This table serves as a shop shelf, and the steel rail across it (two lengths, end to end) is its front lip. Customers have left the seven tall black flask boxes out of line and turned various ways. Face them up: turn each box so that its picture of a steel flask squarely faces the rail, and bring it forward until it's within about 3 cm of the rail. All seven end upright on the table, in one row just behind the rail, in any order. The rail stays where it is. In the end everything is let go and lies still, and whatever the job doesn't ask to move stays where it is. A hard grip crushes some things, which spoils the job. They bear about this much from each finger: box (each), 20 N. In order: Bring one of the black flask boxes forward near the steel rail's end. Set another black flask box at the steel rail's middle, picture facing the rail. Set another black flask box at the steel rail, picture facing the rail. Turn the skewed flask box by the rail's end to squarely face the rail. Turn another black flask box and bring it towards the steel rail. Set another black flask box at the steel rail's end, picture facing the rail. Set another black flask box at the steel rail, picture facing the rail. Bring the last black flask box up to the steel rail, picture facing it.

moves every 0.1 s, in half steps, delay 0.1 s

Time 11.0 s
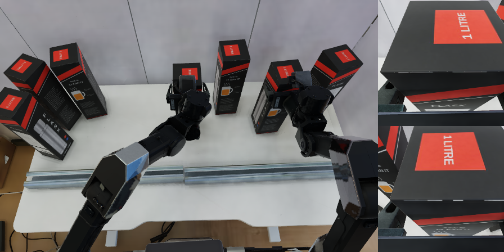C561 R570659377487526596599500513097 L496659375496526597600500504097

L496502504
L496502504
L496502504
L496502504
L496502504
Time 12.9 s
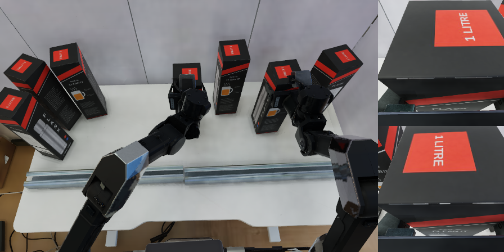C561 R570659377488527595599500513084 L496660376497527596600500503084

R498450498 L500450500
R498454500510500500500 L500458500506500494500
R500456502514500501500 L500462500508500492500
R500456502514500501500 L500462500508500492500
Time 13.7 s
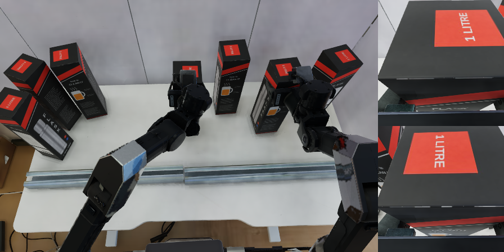C561 R569656377487530595599500514084 L496657376496529596600502503084

R500488502 L500488500
hold
hold
hold
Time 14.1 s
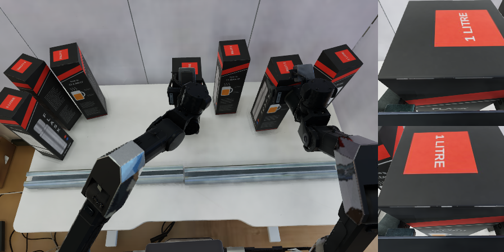C561 R569654377487528595599500514084 L496654376497527596600501503084

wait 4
R512500491500496500500 L500498492500514500500
R527500481500490500500 L501496482500530500500
R537500476500490500500 L495492476500536498500
R543500476500492500500 L489486475500536498500
R537500478500490500500 L489488475500536498500
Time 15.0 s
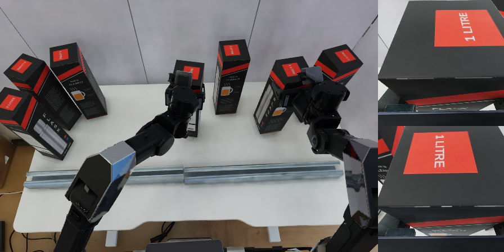C561 R573653374480528594598501520084 L497655373518528594598501481084

R537502478500490500500 L489492475500536500500
R537504476500490500500 L491494474502536500500
R537504476500490500500 L491494474502534498500
R537504476498490500500 L491494474500536498500
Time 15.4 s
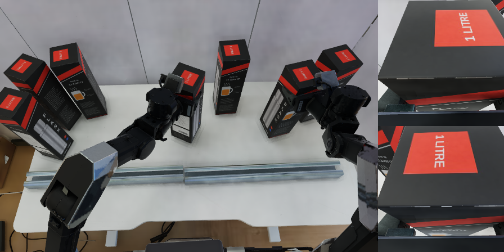C561 R580653369472527592596501529084 L496654367543528586589501455084

R537506476498492500500 L491494474500536498500
R537506476498492500500 L489492475502536498500
R535508476498490500500 L491492474502536498500
R537508478498490500500 L491496474500534498500
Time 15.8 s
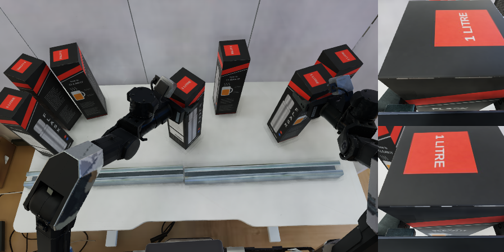C561 R586653365465527590593501536084 L496654361565528570573500432084

R537508478498492500500 L491498474500536498500
R537508480498492500500 L491500474502536498500
R535508480498492500500 L489502473500536500500
R537510480498492502500 L491506472498538500500
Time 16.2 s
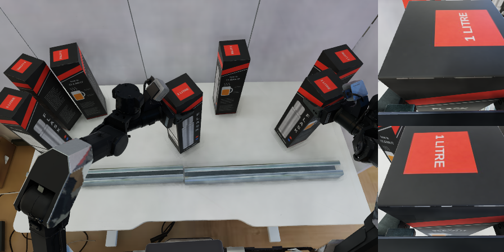C561 R592653361459527587591500542084 L495654356582527550552500415084

R537514480498492502500 L493504472498538500500
R537518480496492502500 L493508474500536500500
R537518482496492502500 L493512472498536500500
R537518482496492502500 L493514470496538500500
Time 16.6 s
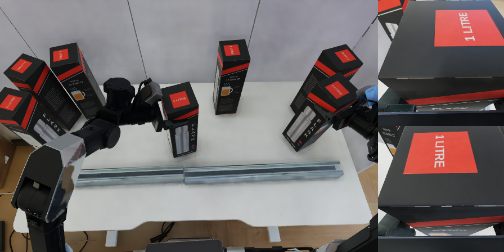C561 R599654356454527585588500548084 L493655349593527526527501404084

R535516484496494502500 L493514474496534500500
R523514489496496504500 L495510486496520500500
R516514491498496504500 L498506492496512500500
R514514491498494504500 L500504490496510498500
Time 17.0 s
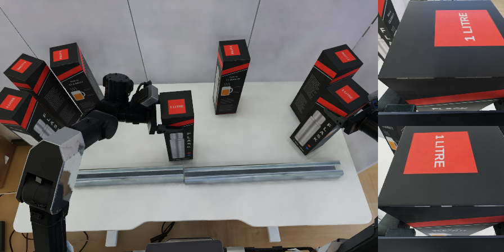C561 R605655354451527583586499551084 L492656345596527509509501400084

R514516491496496504500 L500504490496508498500
R508520494496498504500 L500512494496506500500
R500522496496498504500 L500518496496504500500
R496524498498496504500 L500520496
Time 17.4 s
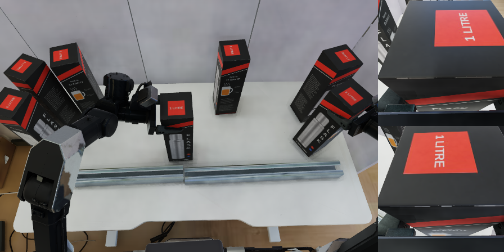C561 R607656353450528582586499552084 L492657344596527506505501400084

R496528496498498506500 L500522494
R496524496496498506500 L500518494
R496518496496498506500 L500512494494504500500
R496514496496498504500 L500506494
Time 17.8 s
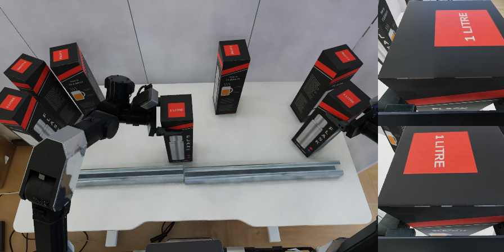C561 R607659353450527582585499552084 L492659344596527505505501400084

R496512496 L502504496
R496512496496498504500 L502504496
R496510496 L500506494
R496508498 L500504496
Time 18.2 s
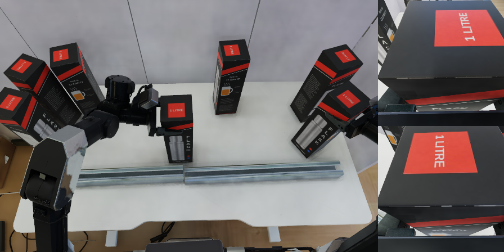C561 R607659353450527582585500552084 L492660344596527504504500400084

R498508498
R498506498
R500506498
R500506498
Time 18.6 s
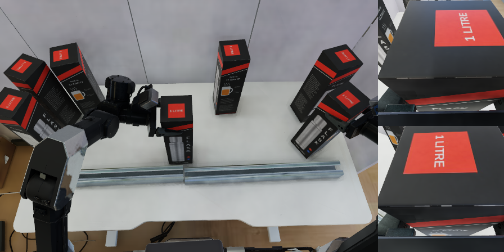C561 R607659353449527582585500553084 L492660344596527504504499400084

R500506500
R500506500
R500506500
R500504500
R500502500498500502514 L500502500500500500514
R500502500498500502514 L500502500500500500514
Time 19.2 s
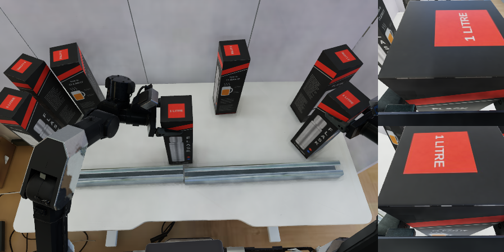C561 R607659353449527581585500553086 L492659343596526503503500400086

R500502500500500500508 L500506502500498502509
L500512502
L500510500
L500508500
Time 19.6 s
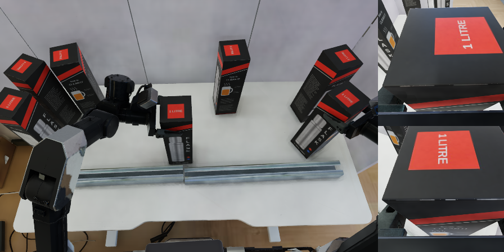C561 R607659353449527581585500553096 L492658343597526503503501400096

R508500490 L488504499
R515500481 L476502501
R528496461 L452498502
R535492448 L434492501
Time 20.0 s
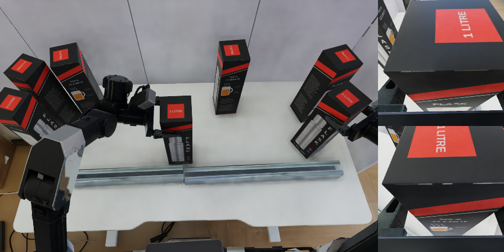C561 R608660350448527581584501554096 L489660343596526503503500400096

R541484440 L424486500
R541484436 L424484500
R528488459 L452490500
R503492476496512500500 L464492504498482502500
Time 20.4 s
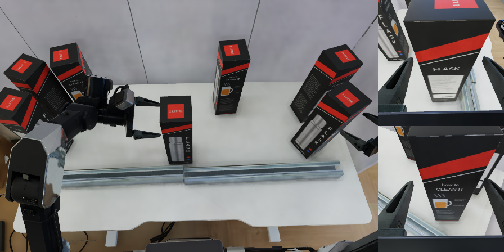C561 R615659339448527581584501554096 L476658343596527503503500400096

R477492477496516496500 L466494502500468506500
R463490470496518494500 L456490498502462508500
R461492470496518494500 L454490498502462506500
R459496474496516496500 L456494500500462504500
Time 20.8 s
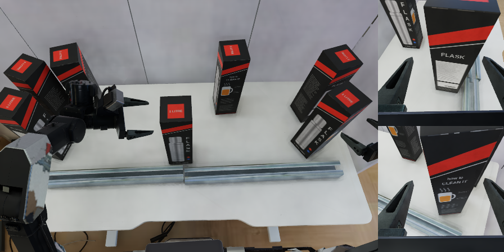C561 R613657334459531586590501543096 L468657344592531524525499403096

R459496476496516498500 L456496498500462504500
R457498478496518498500 L458496498500464506500
R455496480498518496500 L458496498500464504500
R449496483500516496500 L458494498500462502500
